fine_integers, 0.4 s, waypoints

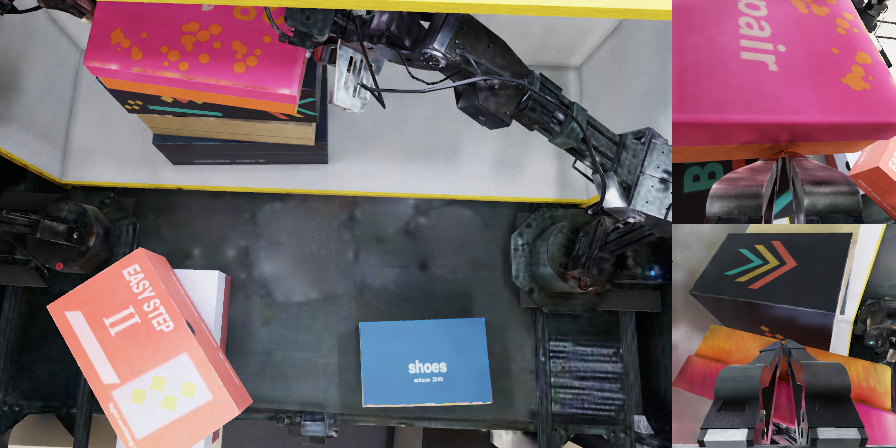R 205 9 405, 36 61 -71, -93 21 -30, 0. L 223 275 426, -34 -68 -65, -94 21 27, 0. Camera -147 -29 989, 20 1 -98, 4 -100 0
20513,858,40487,-15948,17631,2882,0,22308,27485,42583,15521,-17135,3817,0

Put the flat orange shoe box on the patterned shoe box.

23219,5729,39311,-17140,15940,4834,0,25665,28072,40479,16248,-16276,4308,0
